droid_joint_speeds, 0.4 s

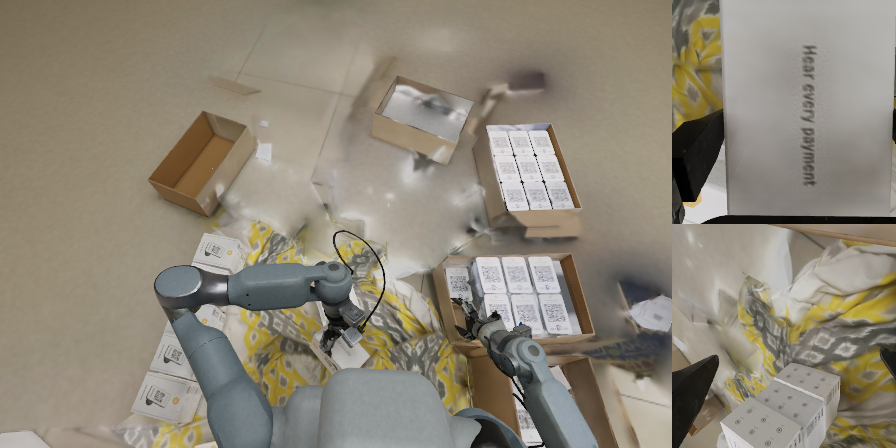R joints -115 33 59 124 152 -10 40, 343 -317 318, 53 34 -78, -75 -23 -62, 101. L joints -19 -50 65 -119 -18 34 82, 205 51 389, -40 -9 -91, -68 70 23, 90. Camera 76 53 1488, 44 3 -90, 5 -100 -1

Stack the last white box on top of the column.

[0.00, 0.00, 0.00, 0.00, 0.00, 0.00, 0.00, 0.00, -0.98, 0.01, 0.94, 0.43, -1.55, 0.29, -0.60, 0.21]
